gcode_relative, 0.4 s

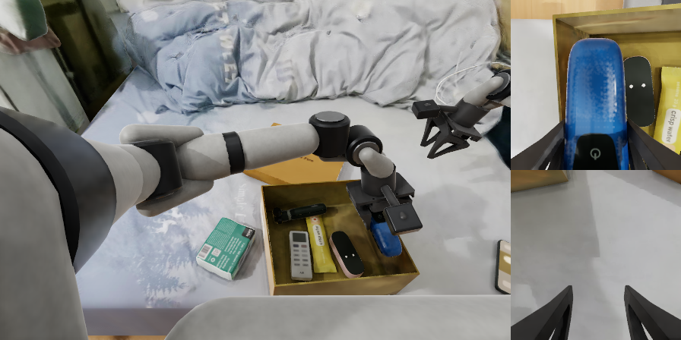R 540 -377 187, 2 26 -97, 100 -9 0, 42. L 348 -196 157, -24 -27 -93, -7 96 -26, 46. Base. Camera 65 59 602, 70 0 -72, 0 -100 0

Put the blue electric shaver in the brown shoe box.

T1 G91 G1 X0.0 Y0.0 Z0.0 A0.0 B0.0 C0.0 S44.3
T2 G91 G1 X0.3 Y-4.1 Z-31.6 A-0.2 B0.4 C0.5 S29.8
